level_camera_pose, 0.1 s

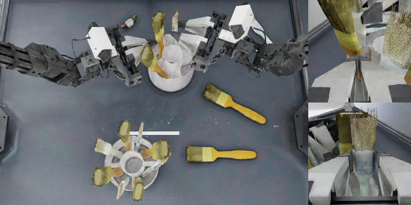R 59 676 379, -92 5 39, 40 15 91, 26. L -10 712 352, 90 12 42, 42 -1 -91, 0. Camera 822, 0 96 28, 100 0 0
R515669345408505539540515591026 L498678338590512542542499409000

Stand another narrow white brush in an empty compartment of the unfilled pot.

R515669344408505539539515591000 L495685336589520541541500409000
